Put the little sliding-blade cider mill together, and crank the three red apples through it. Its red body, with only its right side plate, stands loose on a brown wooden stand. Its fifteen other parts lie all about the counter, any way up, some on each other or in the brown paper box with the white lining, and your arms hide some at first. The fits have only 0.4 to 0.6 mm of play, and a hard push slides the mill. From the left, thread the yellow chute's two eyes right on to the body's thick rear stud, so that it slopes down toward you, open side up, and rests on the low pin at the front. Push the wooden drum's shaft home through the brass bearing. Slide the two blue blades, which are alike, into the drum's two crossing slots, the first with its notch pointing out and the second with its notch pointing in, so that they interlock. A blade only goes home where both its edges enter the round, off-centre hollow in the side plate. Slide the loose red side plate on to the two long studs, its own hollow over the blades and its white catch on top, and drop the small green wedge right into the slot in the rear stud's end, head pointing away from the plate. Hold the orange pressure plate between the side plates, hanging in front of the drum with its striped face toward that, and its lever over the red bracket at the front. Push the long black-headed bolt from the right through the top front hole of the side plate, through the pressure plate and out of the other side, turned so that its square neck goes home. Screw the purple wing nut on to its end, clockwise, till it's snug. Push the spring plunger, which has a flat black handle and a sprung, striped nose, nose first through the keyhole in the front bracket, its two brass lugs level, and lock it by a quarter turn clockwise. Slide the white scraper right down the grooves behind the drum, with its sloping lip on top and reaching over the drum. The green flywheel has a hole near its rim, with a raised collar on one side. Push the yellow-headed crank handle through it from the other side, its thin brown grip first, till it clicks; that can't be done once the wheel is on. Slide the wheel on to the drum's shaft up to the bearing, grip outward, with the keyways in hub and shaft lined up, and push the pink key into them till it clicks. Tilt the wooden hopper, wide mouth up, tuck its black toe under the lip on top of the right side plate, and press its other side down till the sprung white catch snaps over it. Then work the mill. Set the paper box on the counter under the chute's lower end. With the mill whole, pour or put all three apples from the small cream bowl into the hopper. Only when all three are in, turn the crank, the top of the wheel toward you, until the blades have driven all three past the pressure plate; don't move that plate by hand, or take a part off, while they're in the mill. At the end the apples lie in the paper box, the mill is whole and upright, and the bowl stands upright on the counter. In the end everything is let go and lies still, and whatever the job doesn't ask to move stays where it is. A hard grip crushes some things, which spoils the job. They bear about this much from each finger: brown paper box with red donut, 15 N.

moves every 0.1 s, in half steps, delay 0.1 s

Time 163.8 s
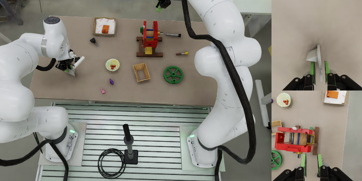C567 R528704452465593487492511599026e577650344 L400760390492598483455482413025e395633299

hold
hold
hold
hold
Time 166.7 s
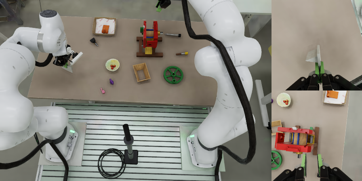C567 R528704452465593487492511599026e577650344 L400748390492598484455482412005e395634291

hold
R494500490504498500500 L514496503498502494495
R489500480508494498500 L528490505496502490495
R478500461516490495500 L551482510493504484495
R472500449520486493500 L563478513491506480495
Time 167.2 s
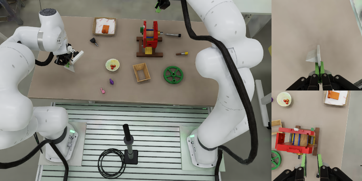C567 R526703450466594490489507599026e578648340 L404747391497598483453483413005e394634293

R474502451518488493500 L559480511491506480495
R476504453518488495508 L555480511491506480495
R476504455520486495508 L561478511491506478495
R474502447522484493506 L565476511491506478495
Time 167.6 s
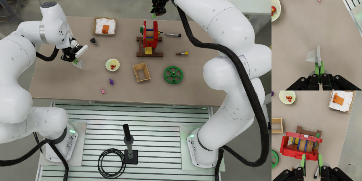C567 R519703439471596501477493597034e580639326 L418743394512596476446486417005e393633300

R471500445522486493511 L563478513491506480495
R476502449522486493511 L565478513491506478495
R476504451520486495508 L565478513491506478495
R472502449520486495511 L563478513491506478495
